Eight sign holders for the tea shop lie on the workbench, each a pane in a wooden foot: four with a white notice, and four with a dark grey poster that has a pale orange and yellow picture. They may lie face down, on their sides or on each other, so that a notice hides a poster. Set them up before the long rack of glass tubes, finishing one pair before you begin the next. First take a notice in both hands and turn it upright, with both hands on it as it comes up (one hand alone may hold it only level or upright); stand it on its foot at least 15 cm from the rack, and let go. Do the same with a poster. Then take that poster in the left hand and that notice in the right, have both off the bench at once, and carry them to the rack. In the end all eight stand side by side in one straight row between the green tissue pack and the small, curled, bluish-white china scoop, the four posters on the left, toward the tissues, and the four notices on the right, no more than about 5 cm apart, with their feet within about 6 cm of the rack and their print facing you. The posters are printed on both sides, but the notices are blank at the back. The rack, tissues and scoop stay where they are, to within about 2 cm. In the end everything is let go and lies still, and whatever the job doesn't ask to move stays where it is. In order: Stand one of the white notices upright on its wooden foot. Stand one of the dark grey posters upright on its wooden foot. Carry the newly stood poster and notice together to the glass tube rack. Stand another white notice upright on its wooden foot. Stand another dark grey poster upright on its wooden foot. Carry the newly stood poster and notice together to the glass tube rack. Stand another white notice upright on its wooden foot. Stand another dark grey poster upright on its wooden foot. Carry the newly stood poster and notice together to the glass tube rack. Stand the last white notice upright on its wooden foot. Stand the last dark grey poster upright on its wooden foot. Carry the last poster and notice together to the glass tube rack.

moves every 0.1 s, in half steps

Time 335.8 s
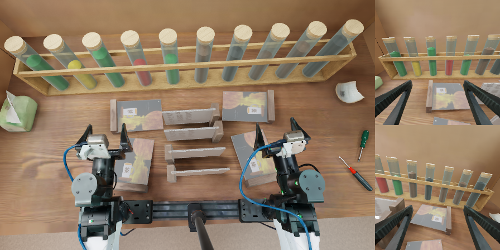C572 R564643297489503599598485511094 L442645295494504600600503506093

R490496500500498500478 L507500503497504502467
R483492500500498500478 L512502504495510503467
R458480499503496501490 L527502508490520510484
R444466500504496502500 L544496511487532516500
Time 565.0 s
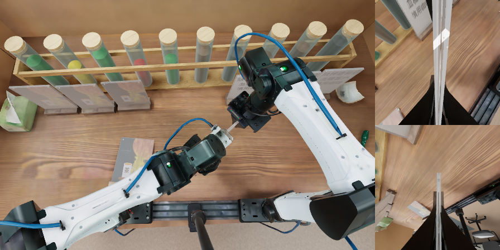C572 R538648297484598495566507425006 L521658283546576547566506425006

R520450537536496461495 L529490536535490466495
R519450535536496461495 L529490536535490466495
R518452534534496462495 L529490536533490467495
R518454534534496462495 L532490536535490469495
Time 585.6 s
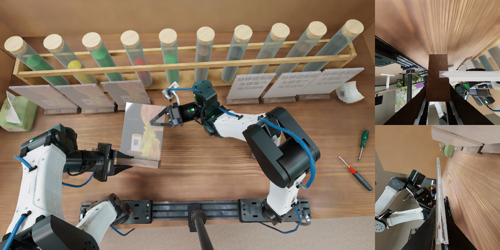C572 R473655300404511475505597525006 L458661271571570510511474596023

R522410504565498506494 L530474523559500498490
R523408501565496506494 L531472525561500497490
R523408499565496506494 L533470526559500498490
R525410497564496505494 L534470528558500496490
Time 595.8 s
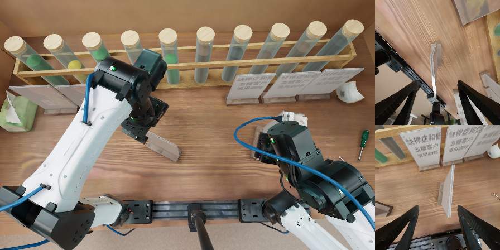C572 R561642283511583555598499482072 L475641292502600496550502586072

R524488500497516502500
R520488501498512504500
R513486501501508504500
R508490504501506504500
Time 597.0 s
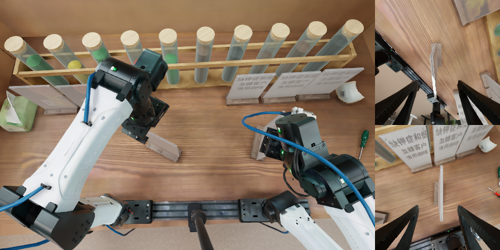C572 R566642284516585551596499472072 L475641292502600496550502586072

R502506506502496503500 L501508497500498500500
R506520513503498505500 L500520490502494499500
R512536518501498504500 L499530484503492501500
R519552524 L498536479503492501500
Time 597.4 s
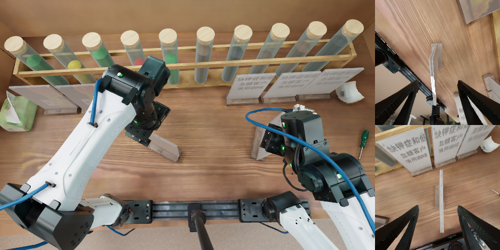C572 R568645289515583553595502470072 L476647291501600496549503587072

R519562528493498500500 L498540482504494499500
R513562523490496500500 L498538489503496498500
R507556517492494498500 L497532492
R502544511493494500500 L498518497
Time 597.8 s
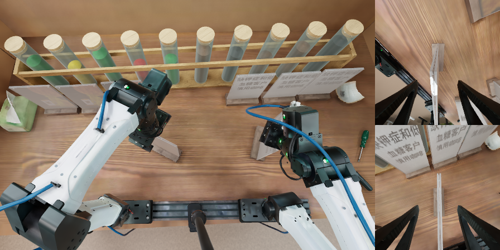C572 R570654293515584552595502469072 L476655289501600496547503588072

R501528504496494501500 L498508497
R499520503 L499500498
R500516500 L499496498
R499512498 L499492498
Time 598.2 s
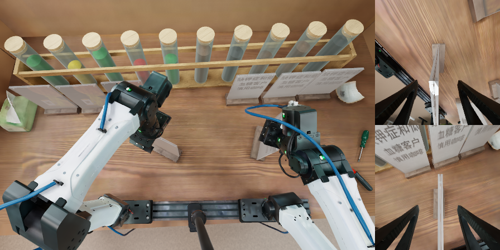C572 R571656295514584552596501471072 L476657289501600495547504588072

R499510496 L499490498
R499508496497498499460 L500488500505498497460
R499508496497500499460 L500490500503498498460
R499508496497500499460 L500492500503498498460
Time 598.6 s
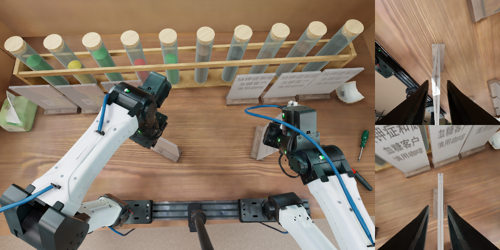C572 R571657294514585551596501471027 L476656289502600497547502588027

R501506497498500501467 L500496500502500499468
R499504498500500500479 L500496500502500499479
R499502498500500500495 L500498500500500500495
R499502498500500500495 L500498500500500500495
R499502498500500500495 L500498500500500500495
R499498498
R499494498 L500496500
R500474500 L500494500
R500456500 L501494502
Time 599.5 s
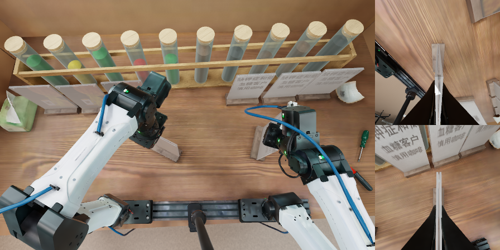C572 R571657293515586550596500471006 L476656289502600497546501589006

R490446507503488501495 L502490503
R479442519506476501495 L502486503
R469442529511462502495 L502478503
R464444532511452502495 L502472503
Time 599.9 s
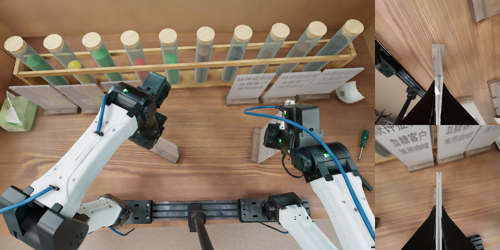C572 R568655293509588548598500482006 L475655288501600496546503589006

R461450532511448502495 L504462509
R458450534513444501495 L505458511
R456450535514444503495 L505458518505496497495
R454450536514442503495 L508462526503492498495
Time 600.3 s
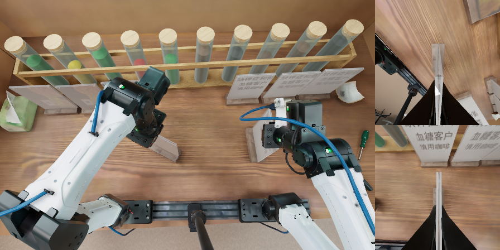C572 R563654295495588547600501508006 L476650289502600497546502589006

R454448536514442503495 L509470538503486498495
R453448537515442504495 L508480548502482499495
R453448537515442504495 L508488550500480500495
R451448538516442506495 L505488553498478501495
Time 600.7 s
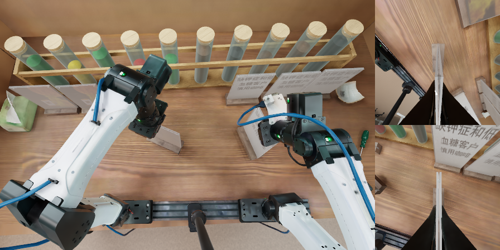C572 R557653298482589543594503534006 L477647295503600498540500592006

R451450538516442506495 L505488553498476501495
R448450538516442506495 L503490551500476500495
R447450539516442506495 L502492549500476500495
R446452537515440507495 L501492548500476500495
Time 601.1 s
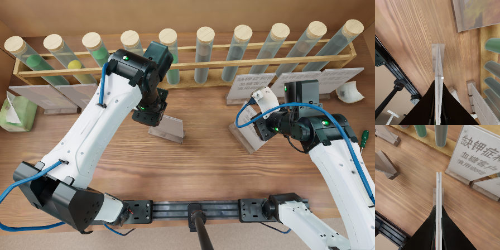C572 R551652302470588537582504558006 L478646302503600498529501596006

R444454538515440507495 L501494548499476498495
R439454539515440507495 L501494548499474498495
R439454542515440507495 L501496548499474498495
R433454541516438509495 L503498547499476498495
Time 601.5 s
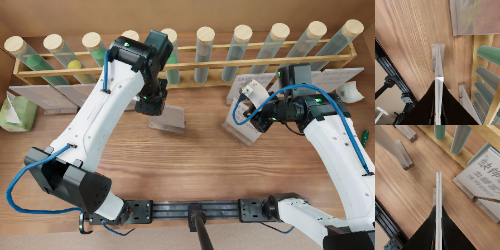C572 R546651306461588527564505577006 L479645309503600499518501598006

R430456543514438510495 L503498544499476498495
R428458544514438510495 L502500542497476499495
R428458547514440510495 L502500542499476498495
R428460547515440511495 L501500543499476498495
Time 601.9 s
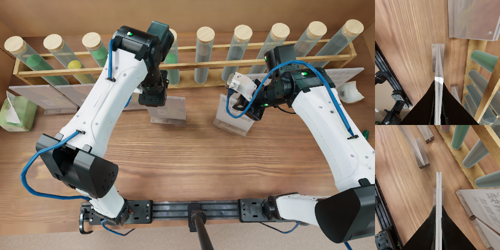C572 R538651312455588514540506592006 L480645315503600499508501600006

R430460546513442513495 L500500539499478498495
R433462541513446513495 L500500532499482498495
R443464534513456513495 L500500524499486498495
R449464528513462513495 L498500518497488499495
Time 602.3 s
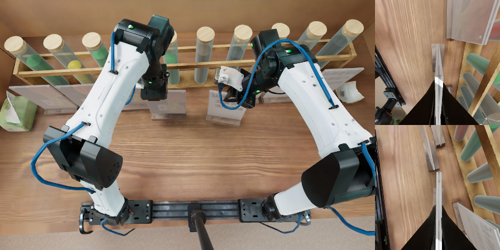C572 R531651318452588503517506598006 L480645318503600499500501600006

R454464524511468512495 L500500517499490498495
R457464522511472512495 L499502516500492500495
R459466521509474513495 L499502516500494500495
R461466517509476513495 L499502516
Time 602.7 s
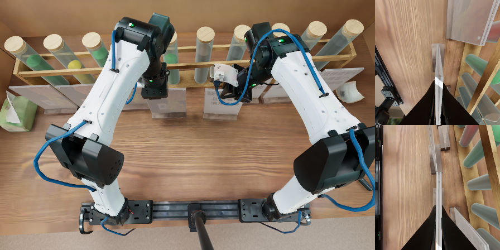C572 R528650321451587498505505600006 L480645319503600499497501600006

R464468515509482513495 L497502514
R466468514508482512495 L497502514499496498495
R465466512506482513495 L497502514
R466468514508484512495 L498502511499496498495
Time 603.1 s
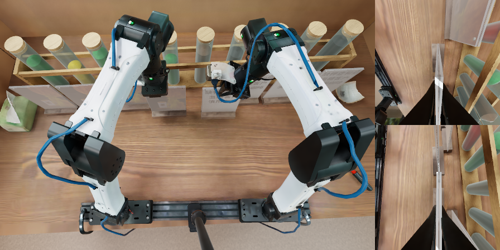C572 R526650322451587495499505600006 L480645321503600499496501600006

R471470510508488512495 L501500504
R473470506505492511495 L501498502
R476470504505494511495
R476470504505494511495
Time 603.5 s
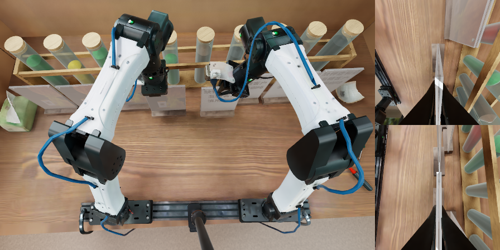C572 R526650323451587495496504600006 L480645321503600499495501600006

R476470504505494511495
R476470504505496511495
R478476503504496509495
R486484500500498507495
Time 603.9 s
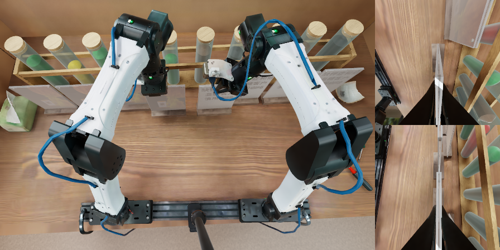C572 R523647323448585495494502600006 L480645322503600499495501600006

R493490500
hold
hold
hold
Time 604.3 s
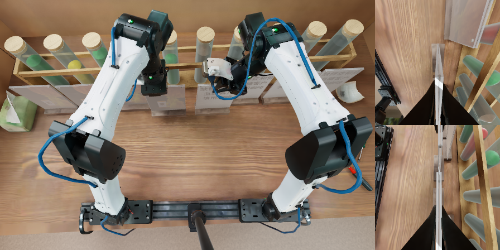C572 R522646323447584495494502600006 L480645322503600499495501600006

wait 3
R501502512 L498502508
R500504522 L498504518
R497514538503500501495 L498514536
R497520546 L499520544501500502495
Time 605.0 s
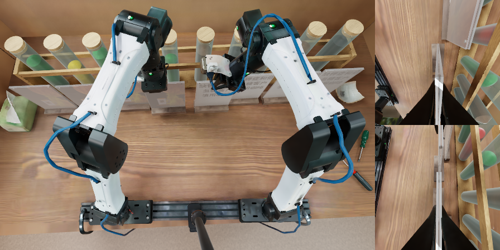C572 R521647327447584495494502600006 L479646326503600499493501600006

R499518537 L499518534
R499518530501500502495 L501518526
R499516527 L501516523
R498516526 L501516523503506501495
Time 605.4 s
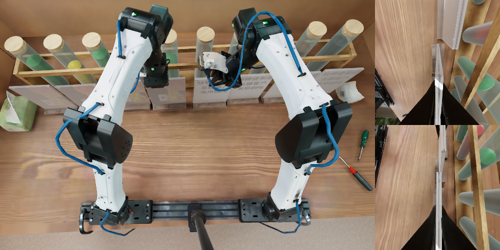C572 R520651332447584494493503600006 L480650330503600499492502600006

R500516524 L502518521503506501495
R500512522504502502495 L502514518503506501495
R501506519 L503508515504504499495
R503506515 L502510513504504499495
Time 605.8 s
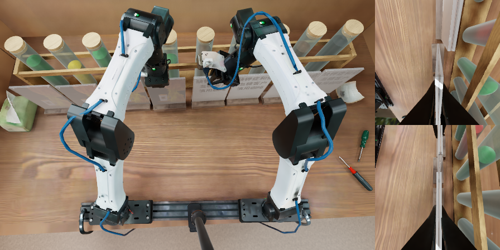C572 R519653334446584494493502600006 L480652332503600498493502600006

R503512512 L502512513504504499495
R502516513 L500518510
R502518511 L499522506
R505516507 L498522501
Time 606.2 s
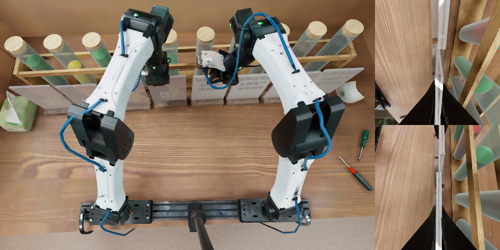C572 R519654335446584496493500600006 L480653334504600501492499600006

R507512503 L496518498497506502495
R506510501 L496514498
R506510501 L499514498
R506510501 L499514498
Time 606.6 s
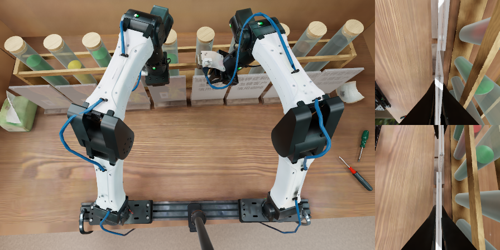C572 R519654336446584496493500600006 L480653334504600501493500600006

R506510501 L499514498
R506510498 L499512498
R508510497 L499508498
R506506498
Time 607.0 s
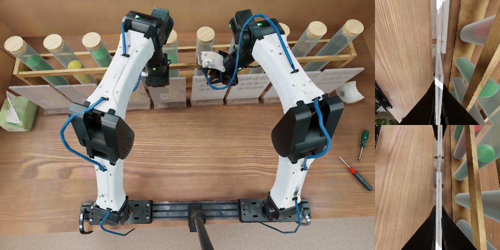C572 R519655336446584495493501600006 L480655334503600499495501600006

R506502501
hold
hold
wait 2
R499506498 L502504499
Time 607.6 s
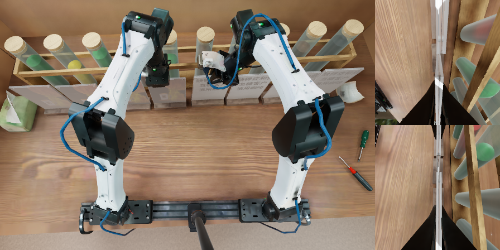C572 R519655336446584496493501600006 L480655334503600499495501600006

R499512498497500502495 L502508499498498501495
R500514500 L501510497
R500512500496500501495 L502510499
R500508500 L502508499
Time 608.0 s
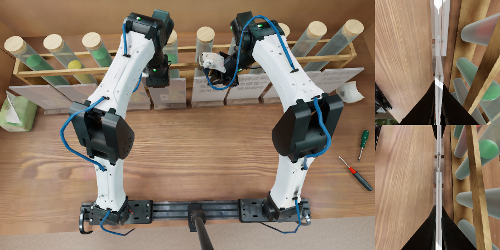C572 R520657336445583494493502600006 L480656334503600499495501600006

R498506501 L501506497
R498504501500500500529 L501504497498498501529
R498502501500500500529 L501502497498498501529
R500504500499500498519 L501502497498498501519
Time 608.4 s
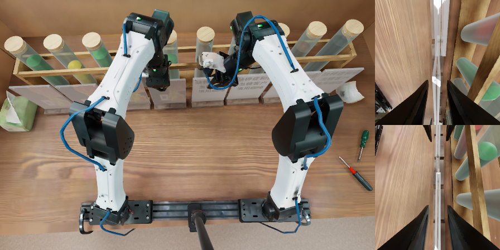C572 R519656336444583494493502600033 L480656334503600499495501600033

R503504501
R512494504505500497520 L499488498503498501521
R519482504509500496520 L499474498508498502521
R542448505519500496510 L497434499518498502510
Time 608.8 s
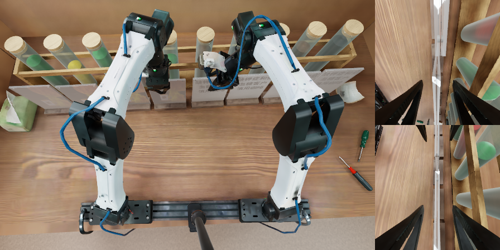C572 R520656336444582495494502600053 L480656334503600499495501600054

R559416505532498497500 L494394499529498504500
R560404478529498497500 L486388476528498502500
R551410448519498496500 L479400449522498504500
R539430430509496496500 L475430428511498505500
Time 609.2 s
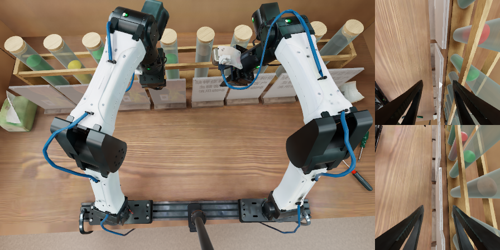C572 R528644333443582504495492600053 L478642330504599510495490599054

R535458423504496495500 L475468420505498507500
R534476419501498494500 L474492416500498507500
R533482414499498496500 L473498414
R535488413499498496500 L474496416501500504500
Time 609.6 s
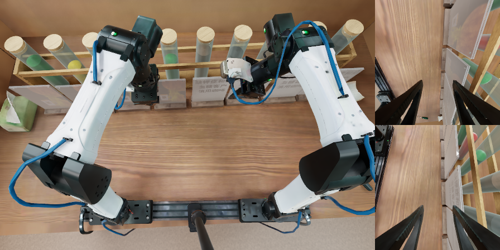C572 R533641320443582501495495600053 L473642315502600507495493600054

R538496414498498497500 L474496416499500503500
R536504415498496497500 L476498419497500502500
R524502440 L486498444
R520502448501496497500 L489498452497498499500
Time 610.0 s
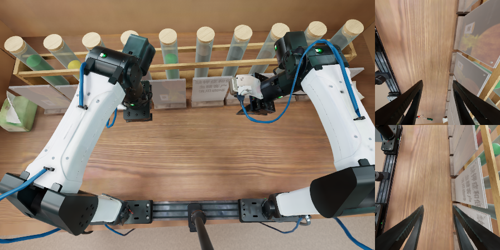C572 R538642309443582499495498600053 L470643304501600505495495600054

R521504449498496497500 L490502451494498499500
R523506448 L489500449
R520504455501496497500 L493498454498498497500
R516502460 L493496461498498497500
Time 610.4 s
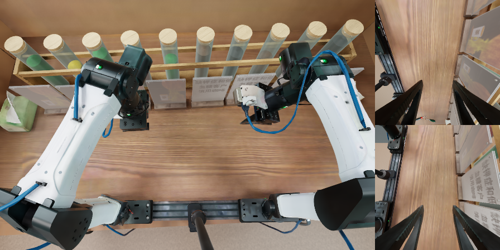C572 R541644302444582496494501600053 L468644298501600503495497600054

R515500465501498497500 L495498467496498498500
R513498469 L495498472
R511498473 L495498472496498498500
R511500473502496496500 L495496472
